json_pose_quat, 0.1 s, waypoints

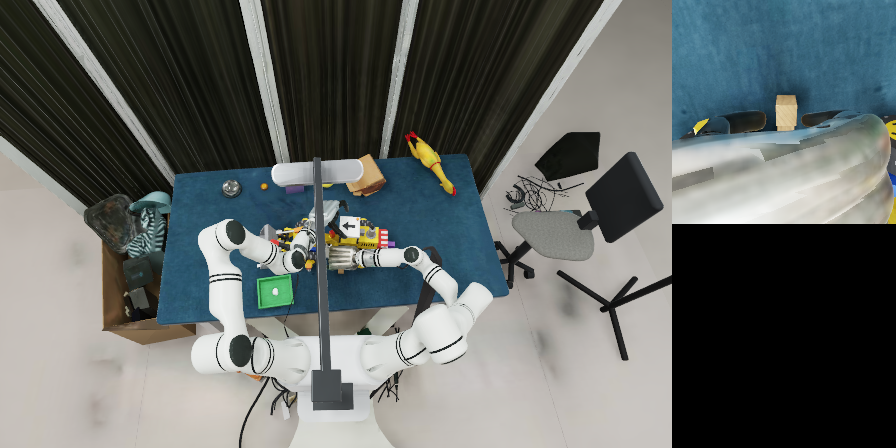R 345 -41 38, 0 0 -100, 12 99 0, 33, tips -7 89 125, -20 118 149, -18 82 83, -33 77 73, -53 77 67. L 444 -57 179, -8 -67 -74, 99 -13 1, 88, tips -2 66 154, 9 149 162, 19 77 104, 39 77 99, 54 76 80. Camera -154 7 1356, 45 -3 -89, -6 -100 0
{"right": {"position": [0.345, -0.041, 0.038], "rotation": [0.001, -0.062, -0.998, 0.000], "gripper": 0.033, "thumb": [-0.007, 0.089, 0.125], "index": [-0.020, 0.118, 0.149], "middle": [-0.018, 0.082, 0.083], "ring": [-0.033, 0.077, 0.073], "little": [-0.053, 0.077, 0.067]}, "left": {"position": [0.444, -0.057, 0.179], "rotation": [0.243, 0.700, 0.615, -0.270], "gripper": 0.088, "thumb": [-0.002, 0.066, 0.154], "index": [0.009, 0.149, 0.162], "middle": [0.019, 0.077, 0.104], "ring": [0.039, 0.077, 0.099], "little": [0.054, 0.076, 0.080]}}

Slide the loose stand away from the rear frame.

{"right": {"position": [0.345, -0.041, 0.034], "rotation": [0.002, -0.062, -0.998, 0.000], "gripper": 0.040, "thumb": [-0.006, 0.089, 0.124], "index": [-0.020, 0.116, 0.148]}, "left": {"position": [0.444, -0.056, 0.179], "rotation": [0.242, 0.700, 0.615, -0.270], "gripper": 0.096}}
